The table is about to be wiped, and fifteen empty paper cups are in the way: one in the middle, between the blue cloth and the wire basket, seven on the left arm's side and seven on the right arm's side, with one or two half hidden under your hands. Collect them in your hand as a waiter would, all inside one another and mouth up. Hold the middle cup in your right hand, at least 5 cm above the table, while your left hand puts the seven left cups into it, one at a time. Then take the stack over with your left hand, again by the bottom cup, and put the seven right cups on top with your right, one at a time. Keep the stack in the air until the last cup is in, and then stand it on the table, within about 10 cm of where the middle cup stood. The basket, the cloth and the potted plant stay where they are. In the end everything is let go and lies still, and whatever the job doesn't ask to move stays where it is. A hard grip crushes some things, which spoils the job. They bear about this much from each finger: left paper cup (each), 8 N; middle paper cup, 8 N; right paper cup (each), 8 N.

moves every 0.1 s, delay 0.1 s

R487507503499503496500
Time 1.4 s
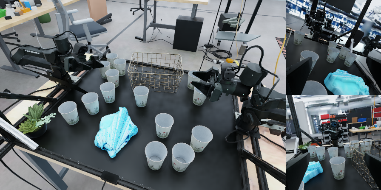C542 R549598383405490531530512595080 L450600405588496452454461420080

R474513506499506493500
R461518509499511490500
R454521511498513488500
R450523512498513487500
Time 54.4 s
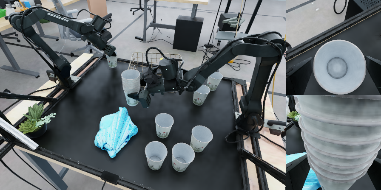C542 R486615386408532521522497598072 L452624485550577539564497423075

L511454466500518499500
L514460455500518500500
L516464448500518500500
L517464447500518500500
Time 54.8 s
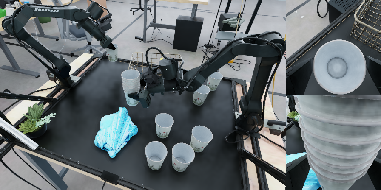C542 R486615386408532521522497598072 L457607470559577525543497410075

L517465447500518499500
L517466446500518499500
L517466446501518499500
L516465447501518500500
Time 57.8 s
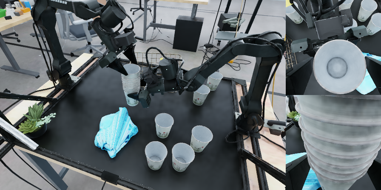C542 R486615386408532521522497598072 L489592384556577470456497410076

hold
hold
hold
hold
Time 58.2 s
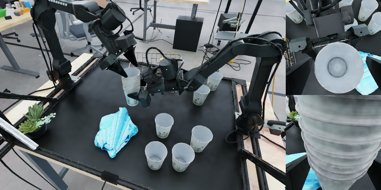C542 R486615386408532521522497598072 L489593384557577470456498410080

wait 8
L489494506499500499500
L478489511498500497500
L468495516495500490500
L463506517492500484500
L472525513490501480500
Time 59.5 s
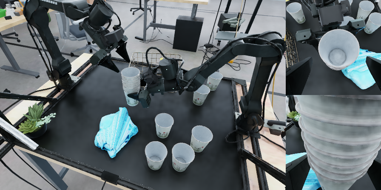C542 R486615386408532521522497598072 L479590389563570467456497410080

L482536508490501479500
L495551503490501479500
L503558498490501479500
L505550498492500483500
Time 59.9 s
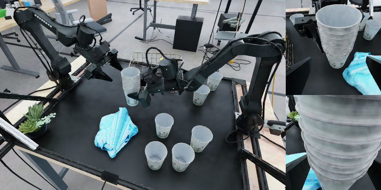C542 R486615386408532521522497598072 L474606392580544458455498411080

L503538498494500487500
L503517498496500493500
L500506500
hold
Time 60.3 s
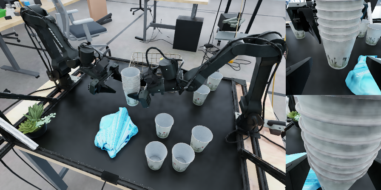C542 R486615386408532521522497598072 L475618391585527455454498411080

hold
hold
hold
L511500494500500500494
L521499489500500500494
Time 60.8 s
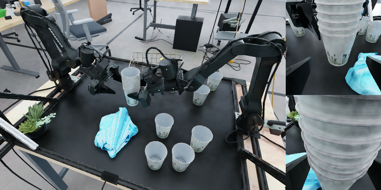C542 R486615386408532521522497598072 L476619391585528456454498411079

L525499487500500499495
L522501488
L521502489500500500493
L519503490500500500494
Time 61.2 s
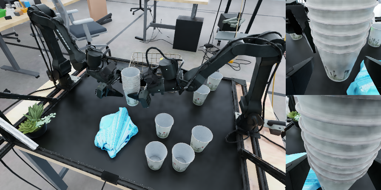C542 R486615386408532521522497598072 L485619386585528455454498411073

L512502494500500500491
L505501498500500500494
hold
L501498499
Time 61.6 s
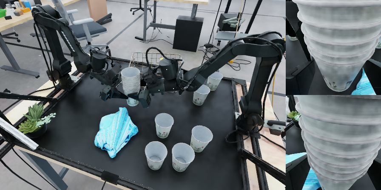C542 R486615385408532521521497598072 L488621384585529455454498411066

hold
L501498500500500499506
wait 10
R501499500500500500514
R501499500500500500508
R514499497500500500506
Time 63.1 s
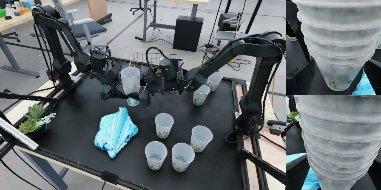C542 R486615385407532521521497598076 L489621384585528455454498411066

R528499493
R536499481499497493500
R536500470498494486500 L499503501
R540505458498491478500 L499503500
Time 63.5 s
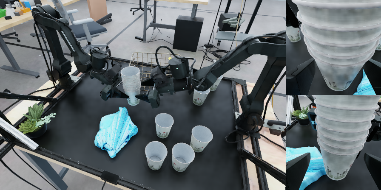C542 R497614381409537519519497598079 L489620384585528455454498411066

R545508453498489473500
R548511454498488473500
R549514458498489474500
R541514467498491479500
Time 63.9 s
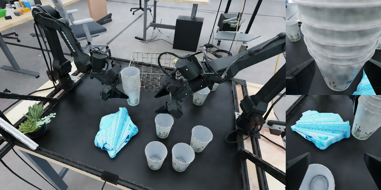C542 R514617363426567505502496600079 L489620384585528455454498411066

R532511474499493483500
R516506488499497491500
R506501496500499497500
hold
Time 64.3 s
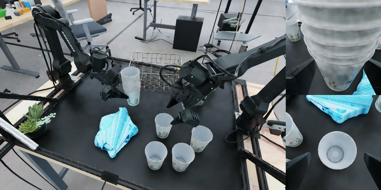C542 R525620354440580498494498600079 L489620384585528455454498411066

hold
hold
hold
R496508501
R492517502
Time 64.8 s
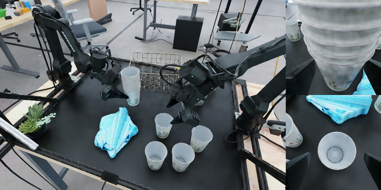C542 R524620354440580498494498600079 L489620384585528455454498411066

R488523501
R485522500
R490514499500500500493
R496506500500500500493
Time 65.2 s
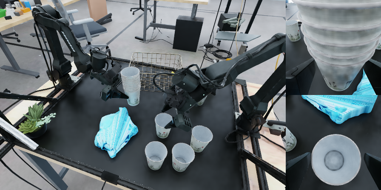C542 R520628355440580498494498600078 L489620384585528455454498411066

R500502500500500500495
hold
R501502500
hold
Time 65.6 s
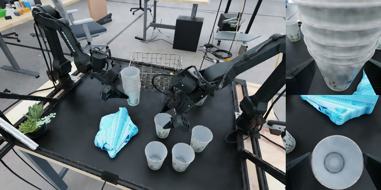C542 R519628355439579498494498600074 L489620384585528455454498411066

R501502500
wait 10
R500486500
R500473500
R502452500
R505440500
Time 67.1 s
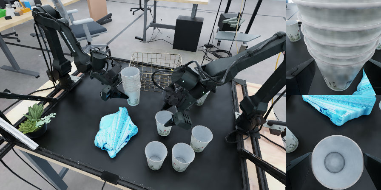C542 R520622355441580498494498600074 L489620384585528455454498411066

R513435500500499501500
R518436500
R521435500 L508499497
R521435500 L515500494
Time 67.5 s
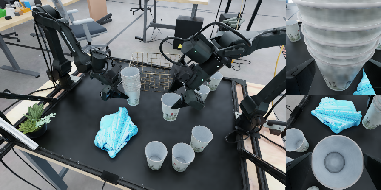C542 R525598355440580498493498600074 L489620384585528455454498411066

R521437499 L522498492
R521438500 L524499492500499500500
R517450500500499500500 L525499491
R514461500 L525499491
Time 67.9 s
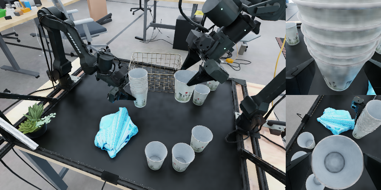C542 R533573355440580497493498600074 L498620381585528456454498411066

R507480500 L525499491
R502492500 L524499491500499500500
L524499491
L525500491
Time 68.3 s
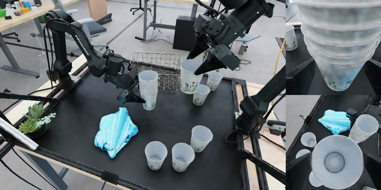C542 R535566355441580497493498600074 L508621377586528457455498411066

L524499492
L523499492500499500500
L513500496
L504500498
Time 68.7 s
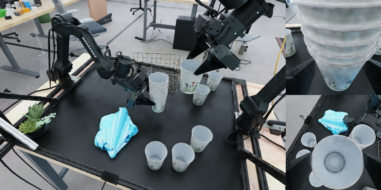C542 R535566355440580497493498600074 L517621374586528457456498410066

hold
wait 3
R491498509500503500500
R481497519500506500500
R468494531500510500500
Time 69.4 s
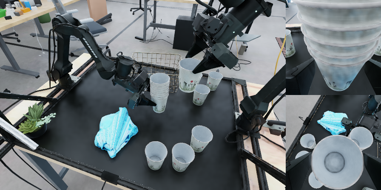C542 R533565357440580499495498600074 L517621374586528458456498410066

R461493538500512500500
R462496538500513500500
R466500533500512500500
R477515522500507500500
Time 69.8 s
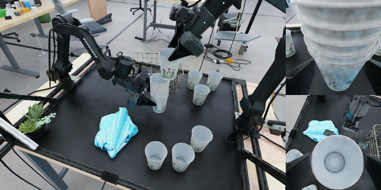C542 R519564371441580508511498599074 L517621374586528458456498410066

R486529514500503500500
R494542506
R498548502
R500542500
